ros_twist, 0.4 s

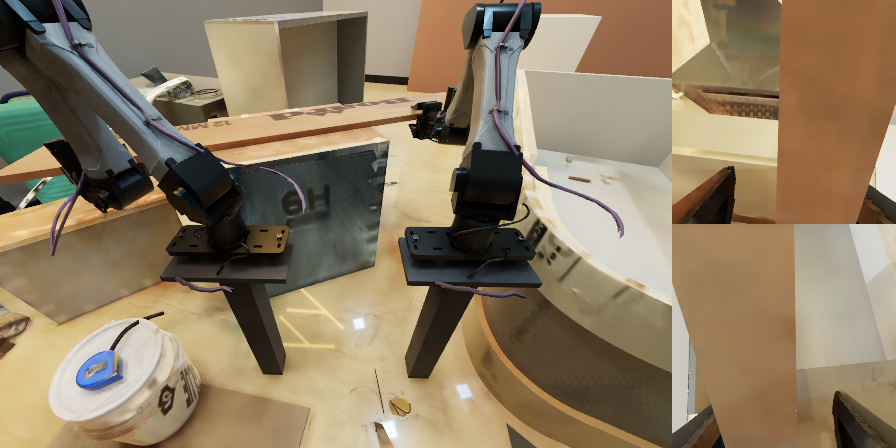R 558 -216 517, 91 41 -11, -11 -2 -99, 50. L 247 537 515, 92 38 -12, 10 9 99, 50. Camera -329 4 802, 77 3 -64, 3 -100 -1

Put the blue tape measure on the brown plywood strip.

right_twist: {linear: {x: 0.000, y: -0.003, z: 0.002}, angular: {x: 0.00, y: 0.01, z: -0.01}}
right_gripper: {position: 0.062}
left_twist: {linear: {x: -0.002, y: 0.003, z: 0.003}, angular: {x: 0.01, y: 0.00, z: 0.03}}
left_gripper: {position: 0.063}
